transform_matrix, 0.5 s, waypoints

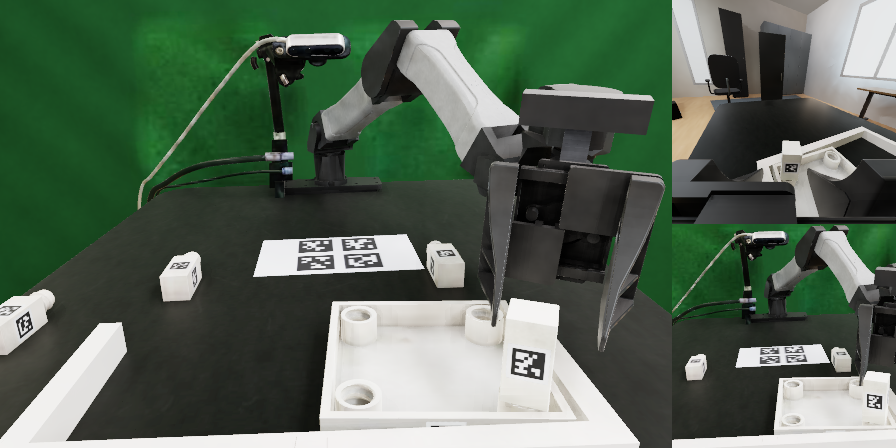R 673 138 69, 89 -45 -7, -44 -90 6, 66. Camera 982 -15 251, -95 2 -31, 3 100 -3
matrix: 0.093 -0.442 0.892 0.673 0.022 -0.895 -0.445 0.138 0.995 0.061 -0.073 0.069; gripper: 0.066

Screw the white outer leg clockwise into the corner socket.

matrix: 0.170 -0.447 0.878 0.629 -0.058 -0.894 -0.444 0.192 0.984 0.025 -0.178 0.098; gripper: 0.067
